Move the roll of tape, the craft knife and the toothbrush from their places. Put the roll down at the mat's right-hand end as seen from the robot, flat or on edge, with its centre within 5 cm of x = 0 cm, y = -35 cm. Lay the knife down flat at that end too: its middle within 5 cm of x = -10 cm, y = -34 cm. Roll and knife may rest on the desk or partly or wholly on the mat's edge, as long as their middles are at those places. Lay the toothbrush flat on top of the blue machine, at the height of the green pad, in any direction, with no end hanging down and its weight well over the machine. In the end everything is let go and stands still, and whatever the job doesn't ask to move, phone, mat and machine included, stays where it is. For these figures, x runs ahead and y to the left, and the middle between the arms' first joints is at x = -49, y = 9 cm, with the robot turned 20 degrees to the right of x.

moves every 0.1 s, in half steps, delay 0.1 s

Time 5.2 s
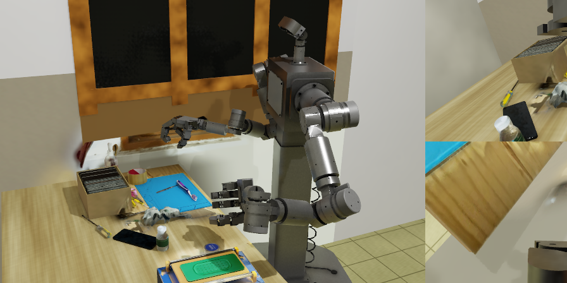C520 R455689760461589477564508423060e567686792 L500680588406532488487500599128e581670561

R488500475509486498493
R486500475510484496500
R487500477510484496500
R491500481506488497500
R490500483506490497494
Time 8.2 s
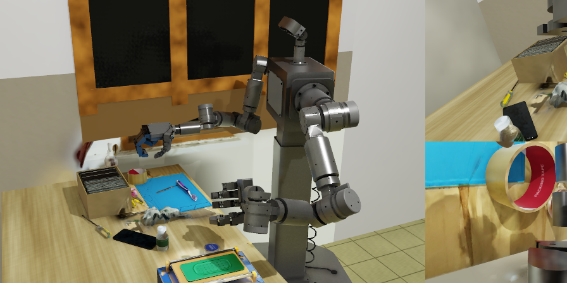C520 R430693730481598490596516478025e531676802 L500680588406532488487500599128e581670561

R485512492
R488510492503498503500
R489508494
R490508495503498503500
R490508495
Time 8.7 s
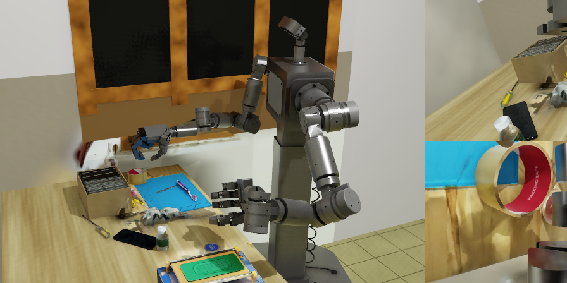C520 R427695729480597490596517479025e530675800 L500680588406532488487500599128e581670561

R490508495501498501500
R492506497
R494506497
R494506497501498501500
R494506497
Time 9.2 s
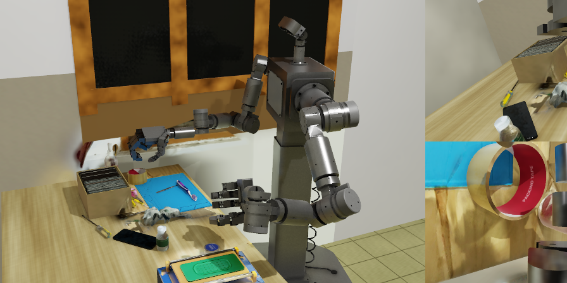C520 R424696727479597489596518480025e529675798 L500680588406532488487500599128e581670561

R496506498
R497504497
R496504498
R496506498501498501500
R499506499
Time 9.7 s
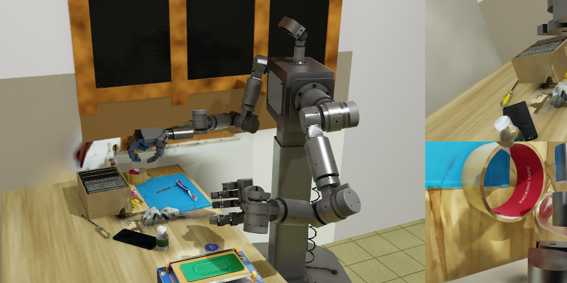C520 R423697727479597489596518481025e529674797 L500680588406532488487500599128e581670561

R499504499
R497504497
R496504498
R497504500
R497504500503498503500
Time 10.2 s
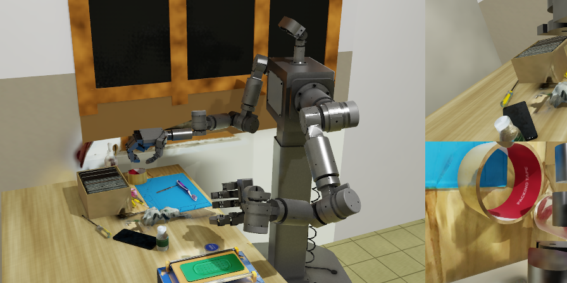C520 R422698726479597489596519481025e528674797 L500680588406532488487500599128e581670561

R497506497
R499506499
R499504499
hold
hold
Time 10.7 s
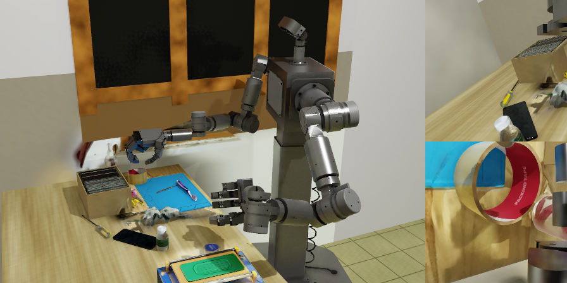C520 R421698726478597489596520482025e528674796 L500680588406532488487500599128e581670561

hold
hold
R507510505501496501512
R514520509500494503512
R516524512503494503506
R516522512503494503500
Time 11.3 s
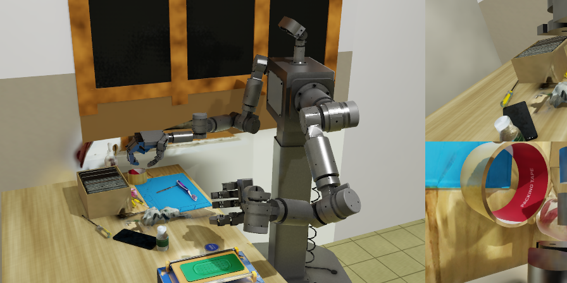C520 R423701727477597488597521485035e530675798 L500680588406532488487500599128e581670561

R517522509500492503500
R517522509501492504500
R511516509503496503500
R504520504
R501526501
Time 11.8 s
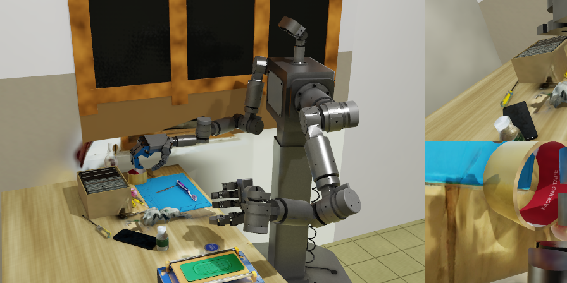C520 R426705729475596487597524490035e534678801 L500680588406532488487500599128e581670561

R501528501
R499524501
R499522501
R500514503
R496512501501500501495
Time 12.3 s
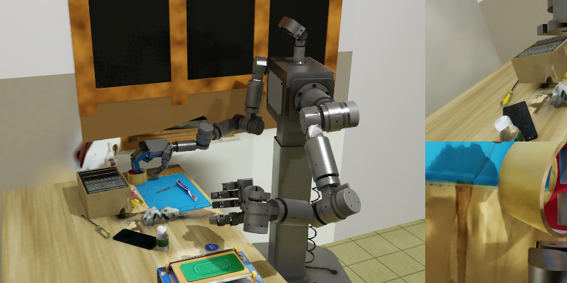C520 R426712729475596488597523490035e535678800 L500680588406532488487500599128e581670561

R493514498500500500495
R493512498503500500493
R493510498501498501489
R493510498500498500489
R493508501503500500495
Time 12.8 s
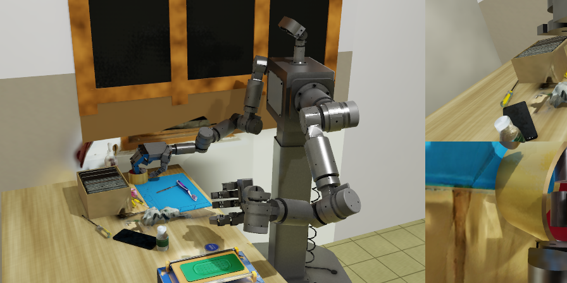C520 R425715728476596487597523490018e533677799 L500680588406532488487500599128e581670561

R497502500501500501494
R500500500500500500495
R499500501500500500495
R500500500500500500495
R500486500
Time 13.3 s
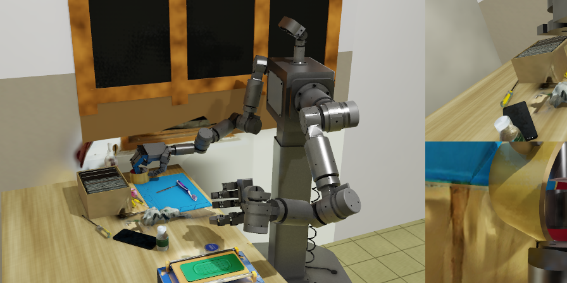C520 R424716729475596488597523490007e532676799 L500680588406532488487500599128e581670561

R500476500
R501472499
R501478499
R500490497
hold
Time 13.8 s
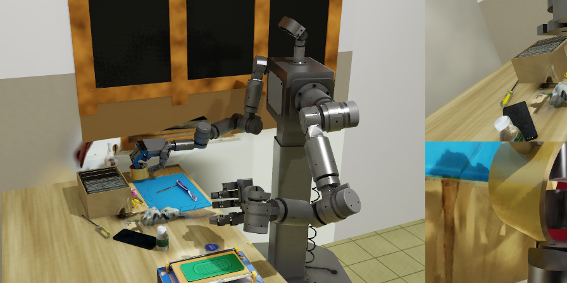C520 R424710729475596488597524491007e533677799 L500680588406532488487500599128e581670561

hold
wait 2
R501500513500504500500
R499500525500508500500
R499500528500510500500
R500502527500510500500
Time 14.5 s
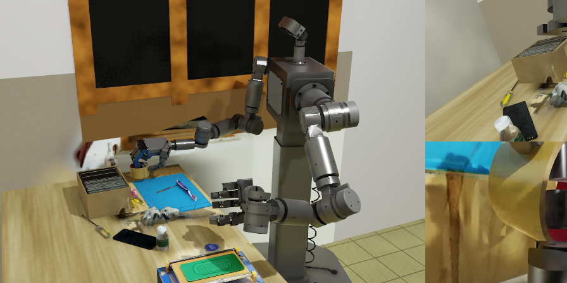C520 R424710732475596489596524487006e535678799 L500680588406532488487500599128e581670561

R502502526499508499500
R501500528500508500500
R501500518
R499502517500506500500
R499502525500508500500
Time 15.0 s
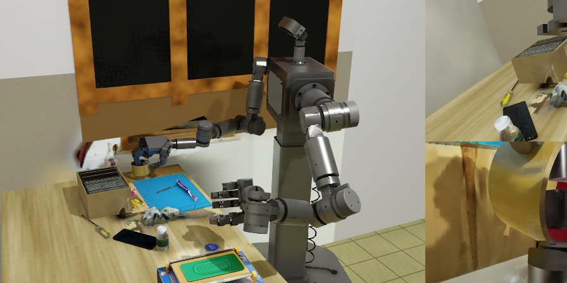C520 R424710738474596491595524480006e537679800 L500680588406532488487500599128e581670561

R499502528499508501500
R500500527499508501500
R500500530500510500500
R500502527500510500500
R501514518500506500500
